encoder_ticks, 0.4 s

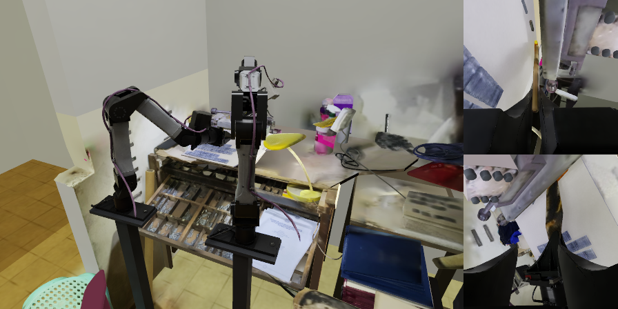R joints 18 89 94 -50 5 64, 395 -89 281, 70 13 -70, -50 -61 -61, 50. L joints -38 94 44 32 -24 -98, 398 -34 169, 94 -21 -27, 27 -6 96, 6. Camera -669 -429 683, 83 30 -47, 34 -94 0
2248,3063,3123,1481,2103,2775,50,1619,3112,2554,2407,1772,938,6

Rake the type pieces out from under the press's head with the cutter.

2248,3063,3123,1481,2103,2775,50,1637,3140,2556,2453,1785,962,0
